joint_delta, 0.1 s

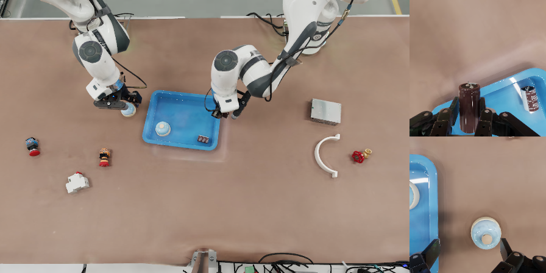R joints 9 1 18 -150 -3 153 34, 385 -325 95, 0 0 -100, -5 -100 0, 83. L joints -24 28 -24 -113 18 138 -119, 422 82 97, 2 2 -100, 87 -49 1, 29. Camera 865 29 1044, -33 -2 -94, -1 100 -1

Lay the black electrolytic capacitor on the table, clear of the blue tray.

R503493509530503464500499 L554432481406458530557471
